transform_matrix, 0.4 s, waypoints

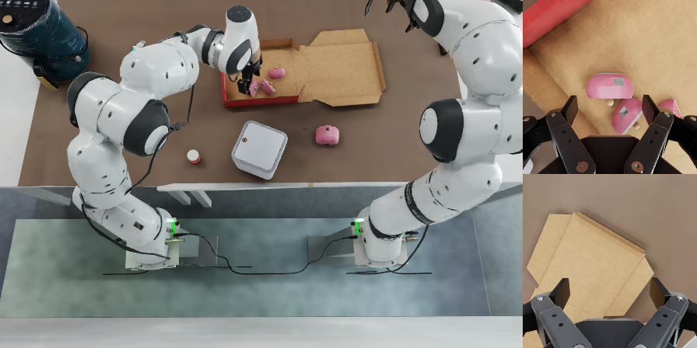R 581 -417 266, 0 0 -100, -83 -56 0, 88. L 499 43 44, -3 -8 -100, 90 -43 1, 81. Camera -156 16 1131, 27 0 -96, -1 -100 0
right matrix: 0.561 -0.828 0.000 0.581 -0.828 -0.561 -0.004 -0.417 0.003 0.002 -1.000 0.266; gripper: 0.088
left matrix: 0.430 0.902 -0.031 0.499 0.899 -0.431 -0.081 0.043 -0.086 0.006 -0.996 0.044; gripper: 0.081

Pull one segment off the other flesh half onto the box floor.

right matrix: 0.563 -0.826 -0.005 0.578 -0.826 -0.563 0.008 -0.413 -0.010 -0.001 -1.000 0.268
left matrix: 0.426 0.903 -0.048 0.496 0.899 -0.429 -0.088 0.045 -0.100 -0.005 -0.995 0.121
